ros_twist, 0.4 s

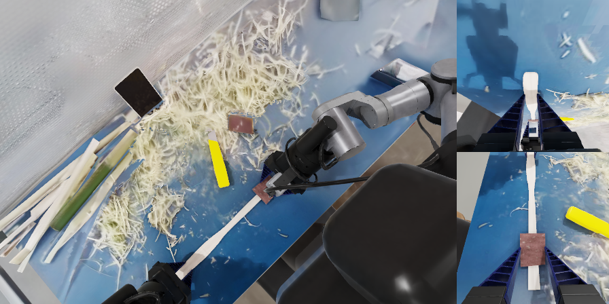R 213 -27 15, 1 63 -78, 100 1 2, 51. L 211 281 12, 0 -38 -93, 100 -1 0, 26. Camera 231 95 979, 13 -11 -98, -69 -72 -1

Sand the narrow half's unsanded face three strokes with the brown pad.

right_twist: {linear: {x: 0.000, y: -0.049, z: 0.002}, angular: {x: 0.00, y: 0.00, z: 0.00}}
right_gripper: {position: 0.010}
left_twist: {linear: {x: 0.000, y: 0.000, z: 0.000}, angular: {x: 0.00, y: 0.00, z: 0.00}}
left_gripper: {position: 0.000}
